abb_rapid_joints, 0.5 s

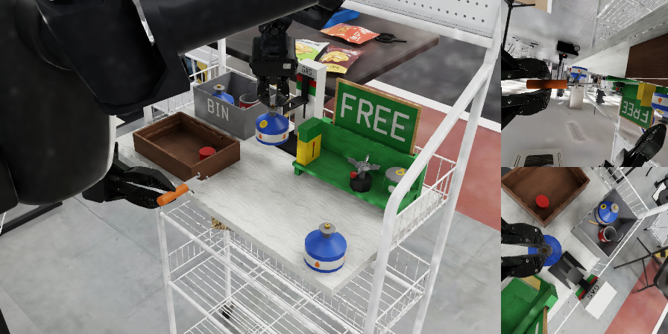R joints 64 -142 -57 -108 -129 37 -29, 475 -65 197, 33 27 -90, 64 -77 1, 9. L joints 28 39 -32 -119 103 24 -15, 182 -69 129, 40 -92 -4, 18 3 98, 17. Camera -295 -693 720, 61 55 -57, 67 -75 0
T_ROB_R: MoveAbsJ [63.5,-142.3,-57.4,-108.0,-129.3,37.2,-28.5], vmax, fine, tool0;
T_ROB_R: g_MoveTo 9.1;
T_ROB_L: MoveAbsJ [28.5,39.3,-32.5,-118.6,102.9,24.4,-15.4], vmax, fine, tool0;
T_ROB_L: g_MoveTo 16.8;

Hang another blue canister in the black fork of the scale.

T_ROB_R: MoveAbsJ [64.4,-146.4,-57.4,-101.8,-131.0,39.1,-26.9], vmax, fine, tool0;
T_ROB_R: g_MoveTo 0.0;
T_ROB_L: g_MoveTo 0.0;
